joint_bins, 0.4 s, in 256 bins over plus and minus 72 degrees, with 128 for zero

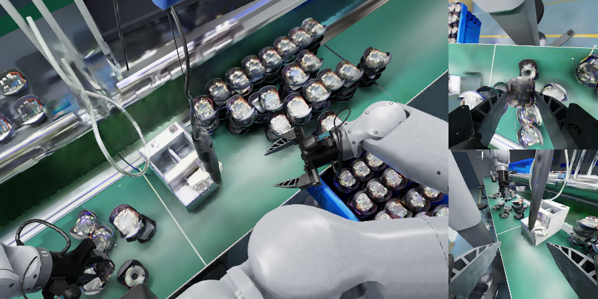R joints -25 38 -16 -110 61 -29 67, 160 -342 201, 39 78 -48, 88 -47 -4, 78. L joints -26 -32 46 -128 0 -22 -47, 238 104 132, -18 -34 -92, -17 93 -32, 45. Camera 45 -114 841, 32 -24 -92, -61 -79 -1

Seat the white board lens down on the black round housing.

123 136 142 127 124 150 114 243 132 101 127 122 125 175 114 108
